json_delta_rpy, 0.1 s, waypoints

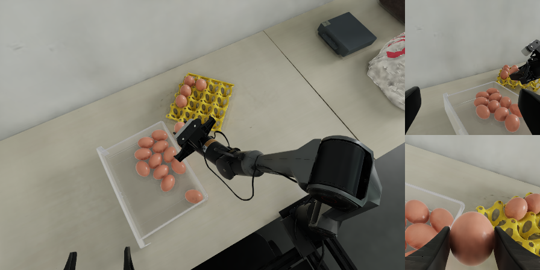R 403 -80 120, 85 27 -46, 36 -93 12, 42. L 167 205 247, 92 -39 -1, -39 -91 -11, 99. Camera 117 -13 755, 35 -17 -92, -46 -89 -1

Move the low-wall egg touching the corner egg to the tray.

{"right": {"position": {"x": 36.2, "y": -15.8, "z": 12.1}, "rotation": {"roll": 10.2, "pitch": -7.7, "yaw": -15.5}, "grip": 0.36}, "left": {"position": {"x": 0.0, "y": 0.1, "z": 0.3}, "rotation": {"roll": -0.1, "pitch": 0.0, "yaw": 0.0}}}
